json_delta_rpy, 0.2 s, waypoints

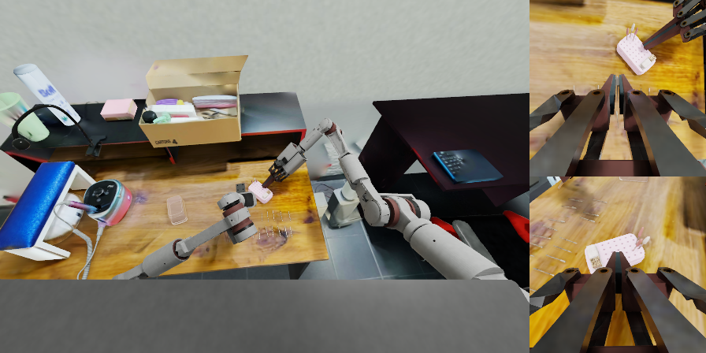R 584 -13 43, -31 63 -71, 90 44 1, 0. L 477 55 96, 47 -4 -88, 11 -99 11, 5. Base. Head 0 55. Camera 114 -3 765, 58 -1 -82, 0 -100 1

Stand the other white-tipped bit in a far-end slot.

{"right": {"position": {"x": -2.0, "y": -0.4, "z": -2.7}, "rotation": {"roll": -0.4, "pitch": -0.1, "yaw": 0.2}}, "left": {"position": {"x": 10.4, "y": 1.1, "z": 2.2}, "rotation": {"roll": 0.8, "pitch": -4.5, "yaw": -1.7}, "grip": 0.01}, "base": {"forward": -0.2, "left": 0.1, "turn_left": 0.0}, "head": {"pan": 0.0, "tilt": -0.1}}
